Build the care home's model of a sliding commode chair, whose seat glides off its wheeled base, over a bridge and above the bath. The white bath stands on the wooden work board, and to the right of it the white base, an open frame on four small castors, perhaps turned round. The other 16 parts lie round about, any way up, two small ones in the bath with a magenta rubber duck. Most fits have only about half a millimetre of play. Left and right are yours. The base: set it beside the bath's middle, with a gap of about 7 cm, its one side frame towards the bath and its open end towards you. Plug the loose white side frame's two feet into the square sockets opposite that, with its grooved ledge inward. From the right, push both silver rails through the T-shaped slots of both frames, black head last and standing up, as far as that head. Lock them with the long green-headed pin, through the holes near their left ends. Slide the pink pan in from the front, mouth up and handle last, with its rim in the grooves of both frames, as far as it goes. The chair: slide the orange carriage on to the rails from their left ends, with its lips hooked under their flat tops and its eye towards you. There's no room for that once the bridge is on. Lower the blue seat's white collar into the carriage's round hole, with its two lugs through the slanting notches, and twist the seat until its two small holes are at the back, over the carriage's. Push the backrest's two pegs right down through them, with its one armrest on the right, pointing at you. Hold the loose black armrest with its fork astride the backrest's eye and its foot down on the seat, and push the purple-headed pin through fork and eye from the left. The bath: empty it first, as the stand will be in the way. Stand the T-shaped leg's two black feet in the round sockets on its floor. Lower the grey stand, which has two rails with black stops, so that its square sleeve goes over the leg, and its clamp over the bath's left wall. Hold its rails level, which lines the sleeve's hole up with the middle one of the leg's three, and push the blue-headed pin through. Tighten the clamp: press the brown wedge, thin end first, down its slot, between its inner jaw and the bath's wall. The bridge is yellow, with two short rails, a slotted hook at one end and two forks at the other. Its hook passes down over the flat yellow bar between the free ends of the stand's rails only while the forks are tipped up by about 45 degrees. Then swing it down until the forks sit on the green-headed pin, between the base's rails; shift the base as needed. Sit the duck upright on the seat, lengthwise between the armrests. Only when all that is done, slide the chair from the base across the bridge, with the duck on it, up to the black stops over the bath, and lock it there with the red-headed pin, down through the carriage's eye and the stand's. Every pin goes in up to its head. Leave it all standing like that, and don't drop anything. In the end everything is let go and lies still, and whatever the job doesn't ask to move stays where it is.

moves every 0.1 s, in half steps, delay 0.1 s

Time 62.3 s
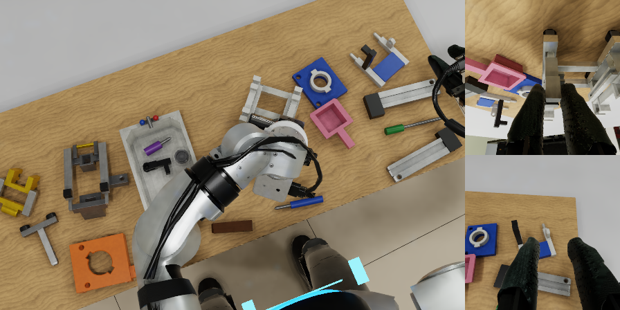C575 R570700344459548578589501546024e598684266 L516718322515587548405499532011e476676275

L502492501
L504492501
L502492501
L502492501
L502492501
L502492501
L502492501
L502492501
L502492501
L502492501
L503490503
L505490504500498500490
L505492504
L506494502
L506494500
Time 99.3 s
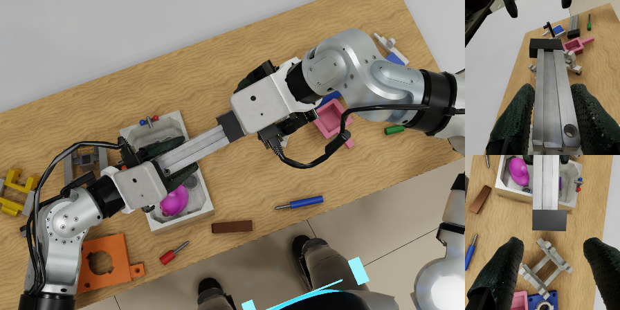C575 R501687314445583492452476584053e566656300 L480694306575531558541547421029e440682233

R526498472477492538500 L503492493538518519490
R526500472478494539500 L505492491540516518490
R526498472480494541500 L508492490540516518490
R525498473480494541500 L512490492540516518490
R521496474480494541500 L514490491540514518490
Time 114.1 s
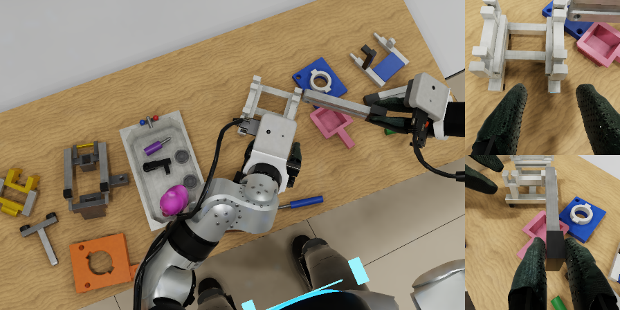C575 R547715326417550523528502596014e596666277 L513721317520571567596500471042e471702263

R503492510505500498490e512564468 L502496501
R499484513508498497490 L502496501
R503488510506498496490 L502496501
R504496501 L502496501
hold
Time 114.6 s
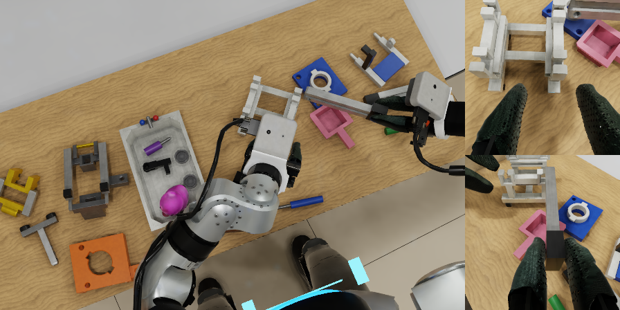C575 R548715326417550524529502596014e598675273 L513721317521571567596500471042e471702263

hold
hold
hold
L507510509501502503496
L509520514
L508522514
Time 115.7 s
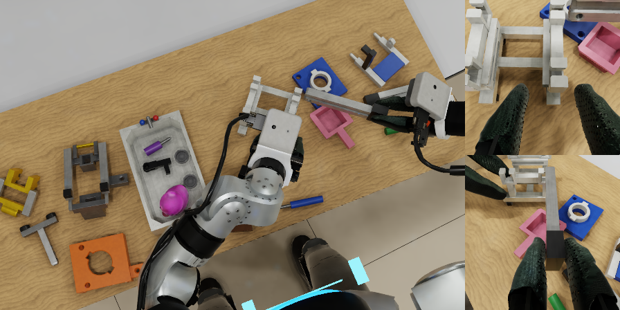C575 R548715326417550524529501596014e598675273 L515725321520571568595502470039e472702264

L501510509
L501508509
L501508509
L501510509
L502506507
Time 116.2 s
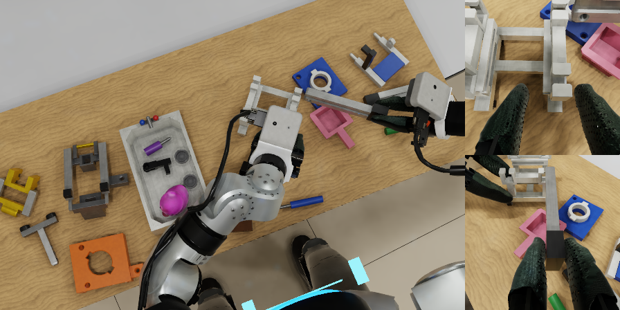C575 R548715326417550524529501596014e598675273 L515727322520571568595502470039e473701264

L500504504
hold
hold
hold
L499500502502500501461
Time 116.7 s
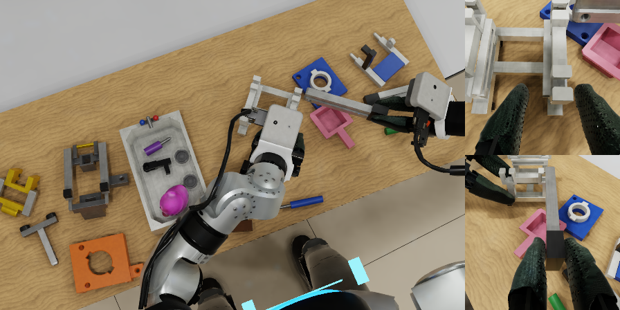C575 R548715326417550524529501596014e598675273 L515727323520571568595502470039e473701264

L499500502502500501461
L500500500502500501476
L498500499500500500484
L498500499500500500484
L500500500500500500484
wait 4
R497500497503500499490
R496502494504500500490
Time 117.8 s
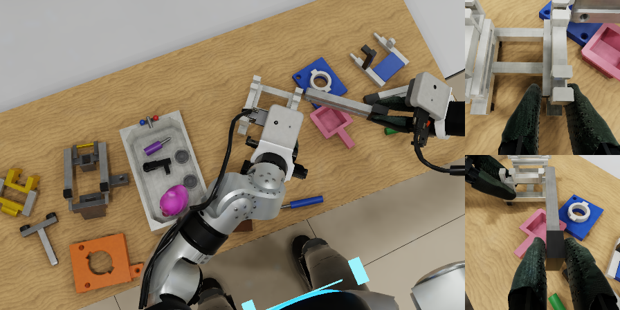C575 R548715326417551524529501596014e598675273 L515727323520570568595502470017e473701264

R493500495
R491494501
R494496500
R496496500
R497496501
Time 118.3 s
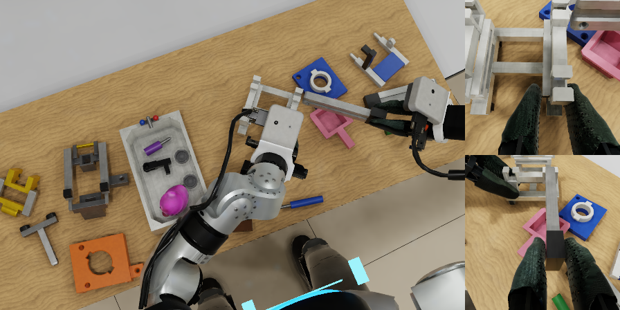C575 R547715325417551524528500596014e598675272 L515727323520570568595502470017e473701264

R497498501
R497498501
hold
R497498501
R497496501
R497498501
hold
hold
hold
hold
R497496501
R497496501502500501490 L500502500
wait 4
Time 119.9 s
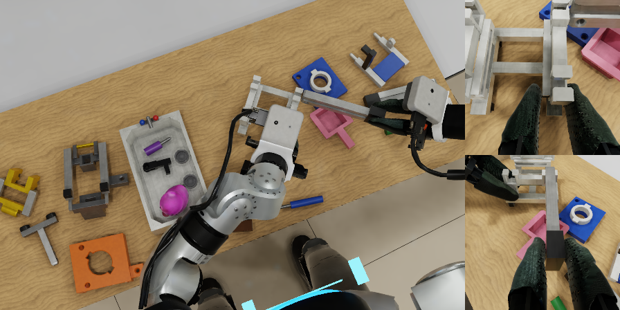C575 R547715325417550525528499596014e598675272 L515727323520570568595502470017e473701264

hold
R500500500
R497500501
R495500502
R492500503
R491502501
R493502502
R496500500
hold
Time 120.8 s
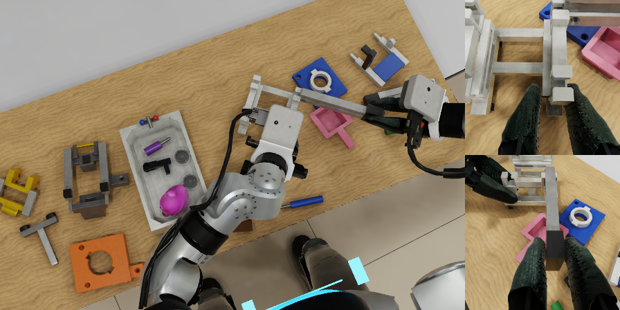C575 R546715326417550525528499596014e598675273 L515727323520570568595502470017e473701264

hold
hold
R488500504
R478500507
R471500508
R469500507
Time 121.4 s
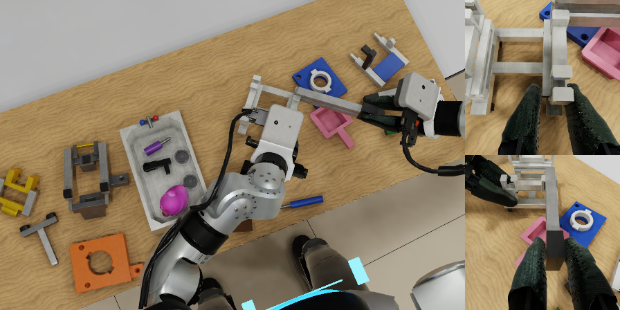C575 R543715327417550525528499596014e597676274 L515727323520570569595502470017e473701264

R469500509501502498490
R469500509
R470500510
R473502509
R483502506
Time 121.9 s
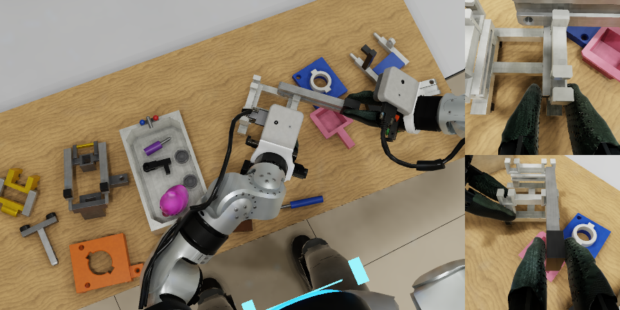C575 R537715329417551525529499596014e595677277 L515727323520570569595502470017e473701264

R485502505
R485500505
R483500506
R487500506
R490500505
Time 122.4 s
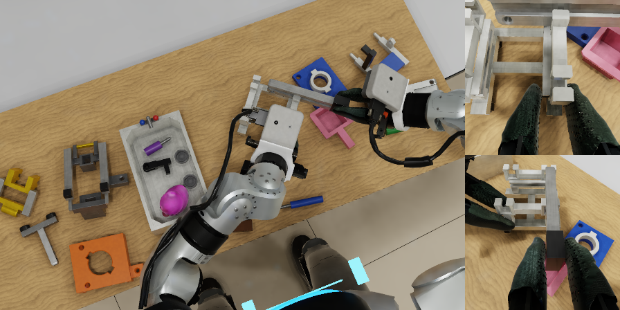C575 R533715330418551525529499596014e594679279 L515727323520570568595502470017e473701264

R490500505
R490502505
R490500503
R495500502
hold
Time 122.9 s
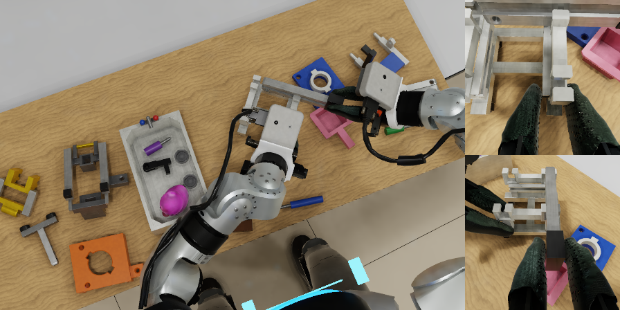C575 R531715330417551525529499596014e593679280 L515727323520570568595502470017e473701264

hold
hold
R492500503
R485500505
R483502506
R483500506
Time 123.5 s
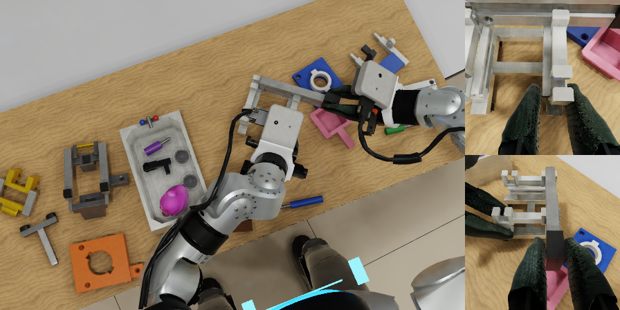C575 R530715331418551525529499596014e592680281 L515727323520570568595502470017e473701264

R483500506
R482500508
R482500508
R483500506
R490500505
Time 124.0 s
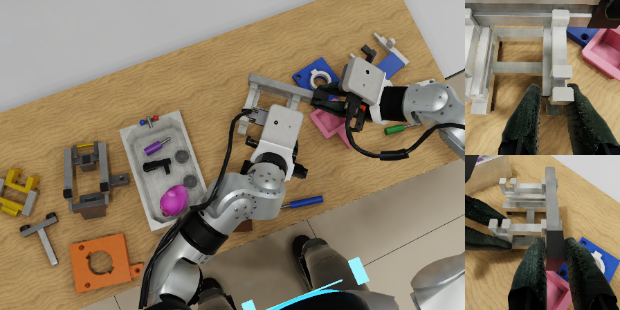C575 R525715332418551525529499596014e590681283 L515727323520570569595502470017e473701264

R490500505
R487500506
R489500506
R492500505
R492500503
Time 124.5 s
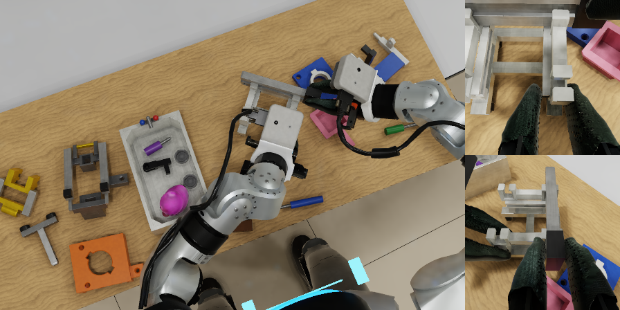C575 R523715333418551525529499596014e588682285 L515727323520570569595502470017e473701264

R492500503
R492500503
R495500502
R497500503
hold
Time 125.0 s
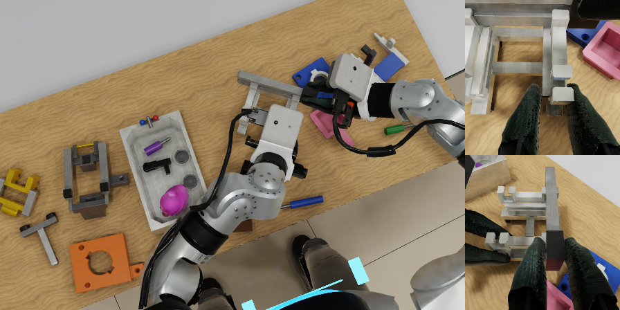C575 R522715333418551525529499596014e588683286 L515727323520570569595502470017e473701264

hold
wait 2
R497500501501500503515
R498500499501500503515
R500500500500500500512
R504502500
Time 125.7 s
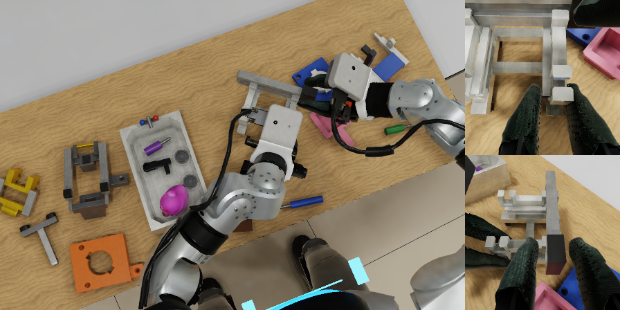C575 R521714334417549525529499596027e587683286 L515727323519570569595503470017e473701264

R504502500
R504502500
R504502500
R504502500
R505502498
R512498496
R522492493
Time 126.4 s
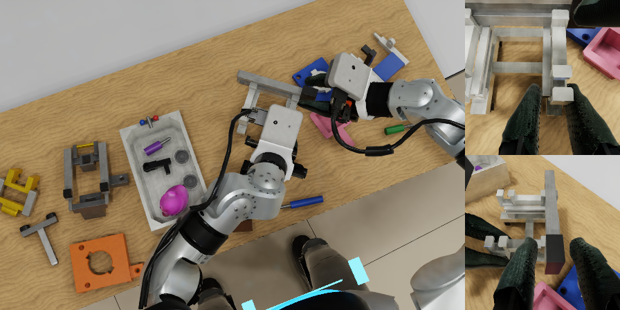C575 R521714334417550526529499596028e587683286 L515727323520570569595503470017e473701264

R517492494
R514488492
R513488490
R517490489
R507492492
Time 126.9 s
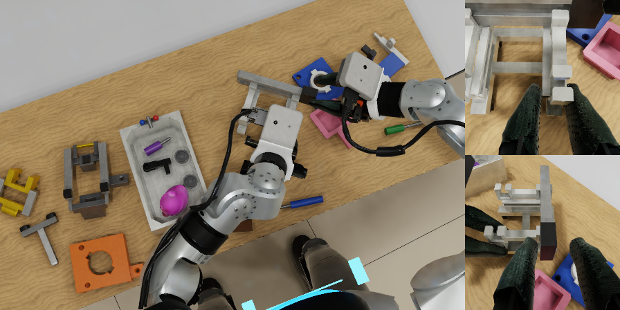C575 R525713334418551527530498595028e590681284 L515727323520570569595503470017e473701264

R509492493
R511492494
R514490492
R512490492
R509494493
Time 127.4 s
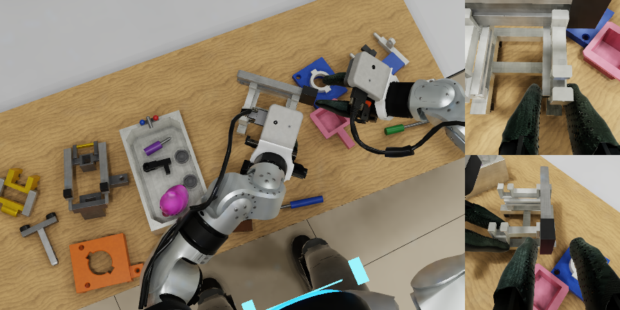C575 R527711333418551527530498595028e591679283 L515727323520570569595503470017e473701264

R504498495
R501498496
R501500496
hold
hold
R501500496
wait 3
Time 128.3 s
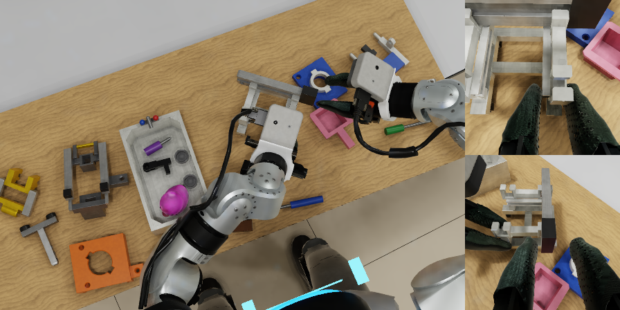C575 R528710332418550527530498595028e592678282 L515727323520570569595503470017e473701264

hold
hold
hold
R502502501499500497522 L502498501500500500514
R502500501499500497522 L500500500500500500514
R500500500500500500512 L500498500500500500511
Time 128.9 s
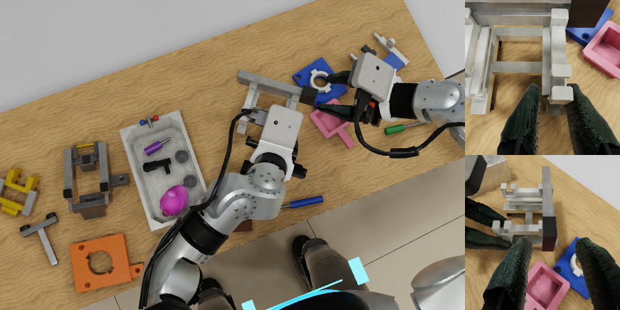C575 R528711332418551526530498595043e592678282 L515728323520570568595503469023e473701264

L499496504
L498494506
L498494506
L498494506
L498494506
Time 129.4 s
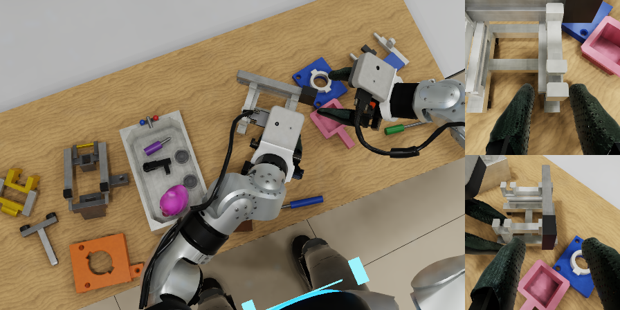C575 R528711332418551526530498595050e592678282 L515728323520571567595503469029e473702264

L498494506
L496486499
L493478491
L493472484
L491470486
L492470486
